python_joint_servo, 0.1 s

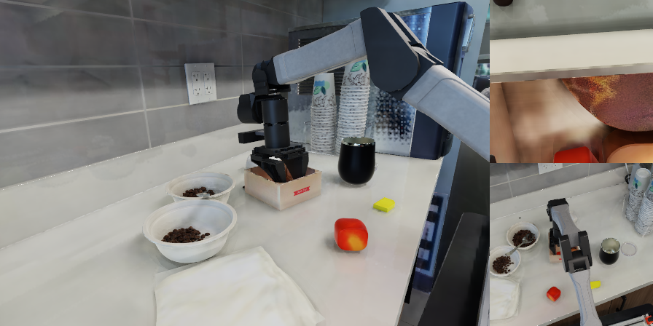R joints -1 144 129 -81 -1 14, 419 8 37, -10 2 -99, -25 -97 1, 42. Camera 103 481 280, 66 -68 -31, -72 -69 -4
arm.servo_j([-0.013, 2.517, 2.259, -1.415, -0.017, 0.243])
arm.gripper.move(0.042)

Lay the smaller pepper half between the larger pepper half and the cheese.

arm.servo_j([-0.013, 2.498, 2.262, -1.418, -0.017, 0.243])
arm.gripper.move(0.036)
